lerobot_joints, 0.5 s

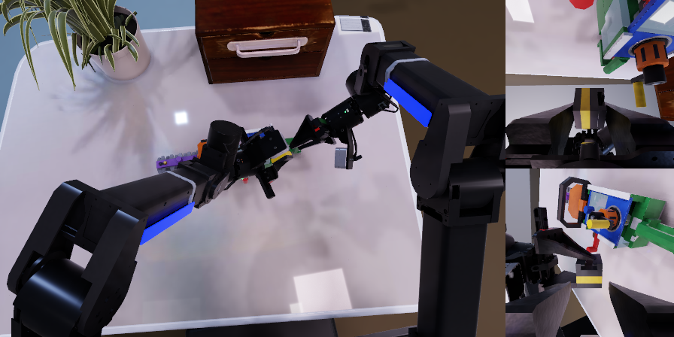R joints -6 144 117 -80 -51 147, 427 -167 184, -18 80 -57, 19 -54 -82, 44. L joints -35 135 81 24 32 28, 417 -125 156, 25 -81 -52, 96 26 6, 36. Camera 206 -40 759, 30 -3 -95, -16 -99 -2
{"right_j1.pos": -5.6, "right_j2.pos": 143.5, "right_j3.pos": 116.7, "right_j4.pos": -79.6, "right_j5.pos": -51.2, "right_j6.pos": 147.1, "right_grip.pos": 49, "left_j1.pos": -34.9, "left_j2.pos": 135.1, "left_j3.pos": 80.6, "left_j4.pos": 23.5, "left_j5.pos": 31.9, "left_j6.pos": 27.8, "left_grip.pos": 40}

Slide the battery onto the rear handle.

{"right_j1.pos": -4.3, "right_j2.pos": 142.9, "right_j3.pos": 114.3, "right_j4.pos": -76.1, "right_j5.pos": -51.6, "right_j6.pos": 149.0, "right_grip.pos": 49, "left_j1.pos": -34.9, "left_j2.pos": 135.2, "left_j3.pos": 80.9, "left_j4.pos": 23.6, "left_j5.pos": 32.1, "left_j6.pos": 27.7, "left_grip.pos": 26}
